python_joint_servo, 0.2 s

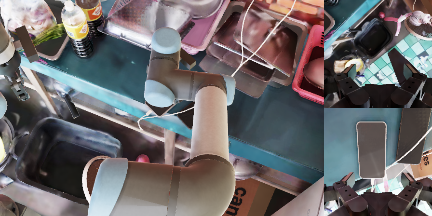R joints -166 -68 100 -122 -90 39, 545 -34 106, 0 0 -100, -42 -91 0, 85. L joints -204 -116 116 -90 -90 17, 333 302 301, -1 1 -100, -66 -75 0, 85. Camera -2 -239 1253, 39 15 -91, 37 -93 0
right.servo_j([-2.904, -1.183, 1.739, -2.127, -1.570, 0.675])
right.gripper.move(0.085)
left.servo_j([-3.562, -2.019, 2.025, -1.565, -1.572, 0.301])
left.gripper.move(0.085)

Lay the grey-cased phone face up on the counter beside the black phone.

pass
